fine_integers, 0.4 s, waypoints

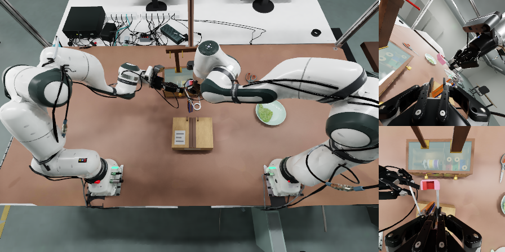R 378 -33 255, 10 5 -99, 12 -99 -4, 6. L 428 63 218, -26 -95 -16, -72 8 69, 31. Camera -110 8 1027, 37 1 -93, 0 -100 -1
37755,-3310,25467,-30887,-1846,-1646,624,42750,6269,21846,15117,-8830,3825,3063

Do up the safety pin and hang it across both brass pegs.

36666,-3361,26331,-31169,3852,-1196,42,42728,6844,24099,16423,-5935,1399,2981
